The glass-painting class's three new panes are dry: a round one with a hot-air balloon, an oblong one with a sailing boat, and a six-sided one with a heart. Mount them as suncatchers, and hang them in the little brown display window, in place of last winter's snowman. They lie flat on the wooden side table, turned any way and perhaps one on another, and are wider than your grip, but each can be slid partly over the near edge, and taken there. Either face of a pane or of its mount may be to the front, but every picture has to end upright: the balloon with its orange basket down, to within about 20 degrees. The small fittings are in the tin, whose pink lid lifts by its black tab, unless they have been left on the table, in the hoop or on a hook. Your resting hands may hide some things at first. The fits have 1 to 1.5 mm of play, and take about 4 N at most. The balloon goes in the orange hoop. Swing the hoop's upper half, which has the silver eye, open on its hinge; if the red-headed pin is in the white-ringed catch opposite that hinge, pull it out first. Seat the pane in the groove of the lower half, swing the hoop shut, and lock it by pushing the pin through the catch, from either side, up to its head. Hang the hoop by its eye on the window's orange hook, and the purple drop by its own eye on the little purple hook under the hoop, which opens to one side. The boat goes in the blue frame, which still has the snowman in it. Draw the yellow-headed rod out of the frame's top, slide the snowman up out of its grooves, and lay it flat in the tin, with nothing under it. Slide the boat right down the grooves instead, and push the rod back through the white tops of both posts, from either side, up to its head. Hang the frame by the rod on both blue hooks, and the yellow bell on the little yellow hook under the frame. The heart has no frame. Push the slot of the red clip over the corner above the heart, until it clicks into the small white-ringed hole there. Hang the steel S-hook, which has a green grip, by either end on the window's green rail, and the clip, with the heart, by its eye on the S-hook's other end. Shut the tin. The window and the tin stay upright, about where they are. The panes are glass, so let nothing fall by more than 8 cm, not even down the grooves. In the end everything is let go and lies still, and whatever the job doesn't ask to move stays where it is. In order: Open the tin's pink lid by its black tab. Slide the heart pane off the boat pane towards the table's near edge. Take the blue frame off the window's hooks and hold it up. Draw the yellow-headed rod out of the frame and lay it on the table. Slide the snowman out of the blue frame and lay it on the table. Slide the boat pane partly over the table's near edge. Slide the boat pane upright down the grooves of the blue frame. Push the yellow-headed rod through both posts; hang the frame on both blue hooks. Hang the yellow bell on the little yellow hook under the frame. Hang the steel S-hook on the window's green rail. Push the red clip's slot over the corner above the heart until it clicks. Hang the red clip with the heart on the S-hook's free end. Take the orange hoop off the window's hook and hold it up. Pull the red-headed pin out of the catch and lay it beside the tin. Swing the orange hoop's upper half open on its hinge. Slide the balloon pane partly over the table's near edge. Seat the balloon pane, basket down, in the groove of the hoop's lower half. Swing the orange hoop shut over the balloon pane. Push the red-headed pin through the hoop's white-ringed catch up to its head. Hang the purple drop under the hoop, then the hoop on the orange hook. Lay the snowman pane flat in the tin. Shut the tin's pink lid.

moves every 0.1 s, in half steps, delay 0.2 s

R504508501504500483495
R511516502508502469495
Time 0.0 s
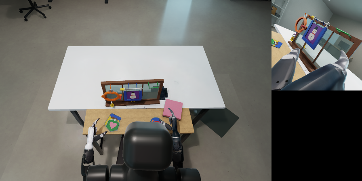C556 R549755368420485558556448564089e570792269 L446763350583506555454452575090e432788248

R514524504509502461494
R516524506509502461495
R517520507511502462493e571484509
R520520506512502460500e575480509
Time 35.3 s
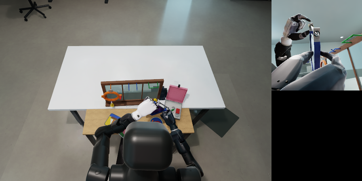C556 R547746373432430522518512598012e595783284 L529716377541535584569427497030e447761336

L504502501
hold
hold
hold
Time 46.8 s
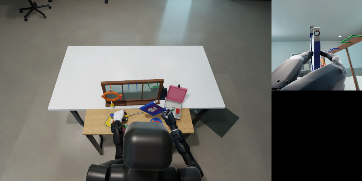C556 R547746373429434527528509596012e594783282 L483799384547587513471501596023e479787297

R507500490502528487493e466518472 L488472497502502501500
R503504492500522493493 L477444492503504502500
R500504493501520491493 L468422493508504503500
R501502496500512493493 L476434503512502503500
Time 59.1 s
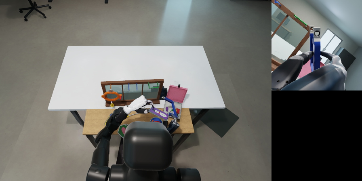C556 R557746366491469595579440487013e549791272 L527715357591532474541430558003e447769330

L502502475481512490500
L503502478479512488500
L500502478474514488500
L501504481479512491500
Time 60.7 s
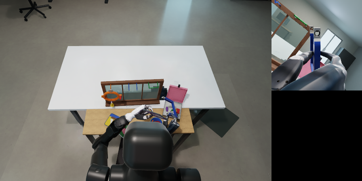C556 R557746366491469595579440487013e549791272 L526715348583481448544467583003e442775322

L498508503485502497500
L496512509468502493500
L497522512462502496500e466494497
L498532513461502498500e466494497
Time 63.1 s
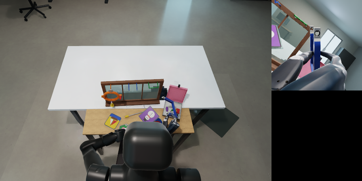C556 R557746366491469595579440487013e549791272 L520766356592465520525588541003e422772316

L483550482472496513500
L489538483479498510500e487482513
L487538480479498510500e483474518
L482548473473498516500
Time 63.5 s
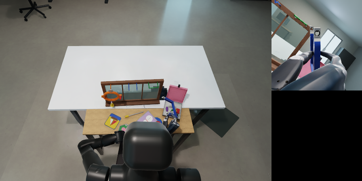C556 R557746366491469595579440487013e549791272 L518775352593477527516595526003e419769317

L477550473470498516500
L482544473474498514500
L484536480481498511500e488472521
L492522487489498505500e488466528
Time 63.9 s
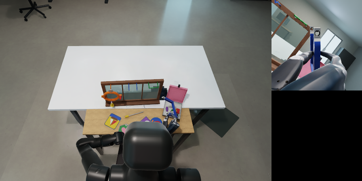C556 R557746366491469595579440487013e549791272 L514784348595492531506600507003e417766319

L495516497498500503500
L499516502
L500522500497500501500
L499518497e498486511
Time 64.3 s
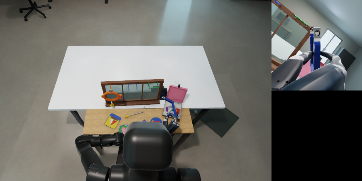C556 R557746366491469595579440487013e549791272 L513789346595497532503600501003e415763321

L501516496e497484515
L498514499499502502500
L499512504
L499512502499500502500
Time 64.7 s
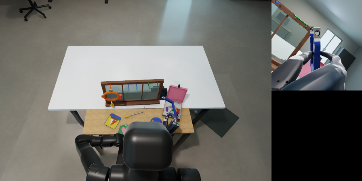C556 R557746366491469595579440487013e549791272 L513793345595498532502600500003e415762322

L501508498
L502502497
hold
hold
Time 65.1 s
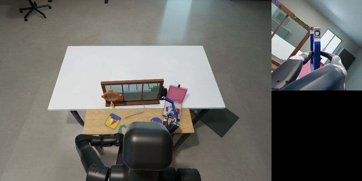C556 R557746366491469595579440487013e549791272 L512794346594499533501600499003e415761322

hold
L503506499500498500500
L502512501
L502514501500496500500
L500516500500494500500
L504514498501494498500
L504516498498494499500
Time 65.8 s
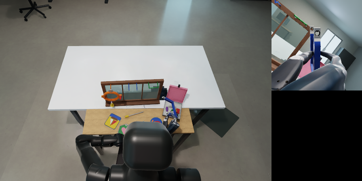C556 R557746366491469595579440487013e549791272 L512796346594500535501600500003e416762322

L501514498
L500500500500500500500
L500500500
hold
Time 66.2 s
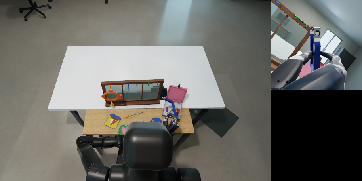C556 R557746366491469595579440487013e549791272 L513797346593498536502600500003e416764321

hold
L500502500500500500522
L500502500500500500522
L500502500500500500513
L500500500500500500505
hold
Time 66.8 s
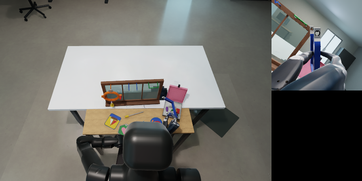C556 R557746366491469595579440487013e549791272 L513797346593498536502600500015e416764321

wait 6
L474496485503502499496
L448492470506506499500
L437496465506506499500
L462488467514514500494
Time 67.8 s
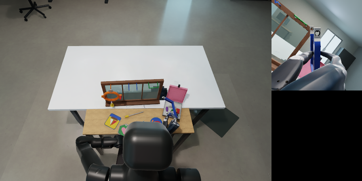C556 R557746366491469595579440487013e549791272 L510796343594496534503600502016e413763319

L490476465524524497494
L509466461528528494495
L514468461527528496500
L515470459527530496495
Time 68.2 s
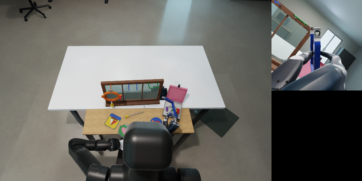C556 R557746366491469595579440487013e549791272 L506792337597491520506598517009e406759315

L513470458528530497500
L509470458528530497500
L508472455528530497500
L507476454527530499500
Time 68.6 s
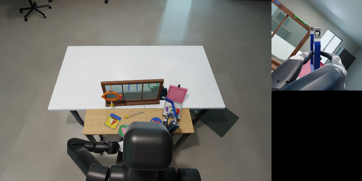C556 R557746366491469595579440487013e549791272 L508786328599487498513593533000e404758315

L505478453527530499500
L502478472532526499500
L497478491534520499500
L495478526537508498500
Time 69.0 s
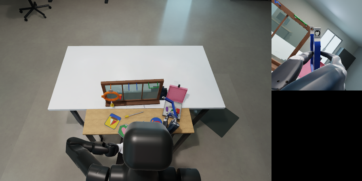C556 R557746366491469595579440487013e549791272 L509782319596489476522585548000e403755316

L492480548538500497500e493476514
L492482559541498496500e493476514
L490482563543496497500
L488480562542496499500
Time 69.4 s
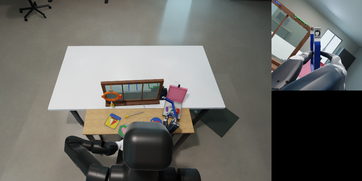C556 R557746366491469595579440487013e549791272 L508779326595494470526568569000e402752317

L486478558540498498500
L485478555542500499500
L485480552542500502500
L482482548540500505500
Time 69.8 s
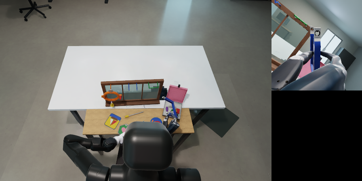C556 R557746366491469595579440487013e549791272 L506776336595502470526545585000e400750318

L482482546540502505500
L481484543541504508500
L481486540539504509500
L480488537541504510500
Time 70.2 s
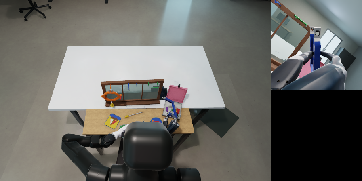C556 R557746366491469595579440487013e549791272 L503775344594514470527521594000e399747319

L478492536540504512500
L478496533538506515500
L476500532537506517500
L475502531536506519500e491486496
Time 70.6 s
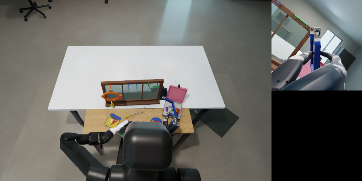C556 R557746366491469595579440487013e549791272 L499774351591530473529497596000e398743319

L473508530534506520500e491486496
L470510531533506522500
L467516531531506525500
L467514531531506525500
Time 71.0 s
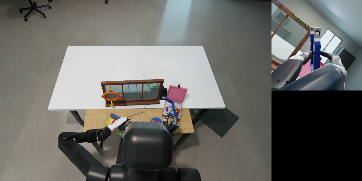C556 R557746366491469595579440487013e549791272 L494776357585548478536479591000e396740319

L465516532530506527500
L460520531529506529500
L458522535528504530500
L454524537527502532500
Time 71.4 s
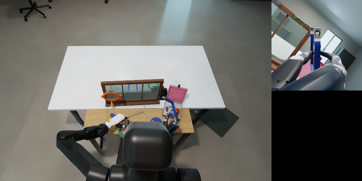C556 R557746366491469595579440487013e549791272 L487780362573567487545467583000e395736320

L452526536526502534500
L447526537524502535500
L443524539522502536500
L437522540522500536500e492484494
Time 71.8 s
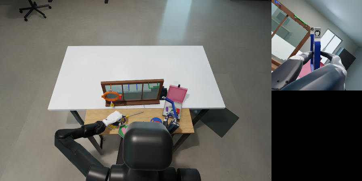C556 R557746366491469595579440487013e549791272 L478786369556583499555464576000e394732320

L435522541522500536500e491488492
L458512527512498522500
L460512524508496520500
L460514524510498521500
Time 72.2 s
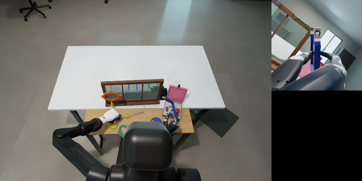C556 R557746366491469595579440487013e549791272 L466790375536593509563468571000e393729320

L456514526512498522500
L468510519507498514500
L481512511503500509500
L487518508503500507500
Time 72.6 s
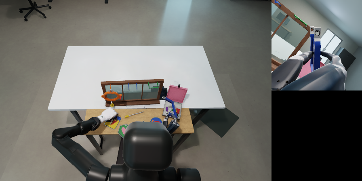C556 R557746366491469595579440487013e549791272 L460793379525596515566472570000e392728320

L489520505503500507500
L493518503
L496516502502500504500
L496516502
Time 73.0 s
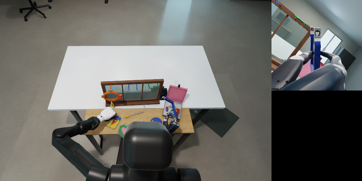C556 R557746366491469595579440487013e549791272 L457795381521596517567473569000e393728320

L496516502
L494516501501500503500
L498512499
L501506498e499512494
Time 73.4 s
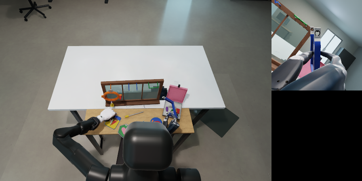C556 R557746366491469595579440487013e549791272 L456797382519597518567474569000e393729321

Le499510494
hold
L502504497
L501502498
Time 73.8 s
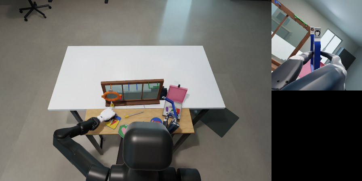C556 R557746366491469595579440487013e549791272 L456798382518597518567474569000e393731320

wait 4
L500506500
L500510500
L501514498
L501516498
L501520498
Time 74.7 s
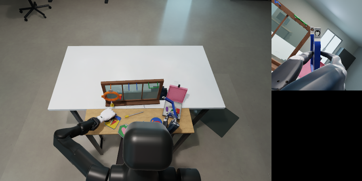C556 R557746366491469595579440487013e549791272 L456799382518596519567474569000e393731320

L500500500500500500500
L500500500
hold
hold
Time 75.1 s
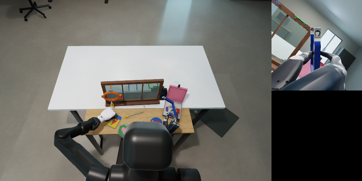C556 R557746366491469595579440487013e549791272 L456799383519596520567472569000e394732320

hold
L496508492
L493512486
L488512475
L484512463
L479512460
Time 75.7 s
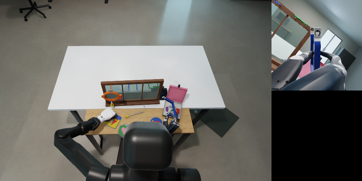C556 R557746366491469595579440487013e549791272 L456799382520596520567472568000e393732320

L476512460
L476512460
L476512460
L478512461
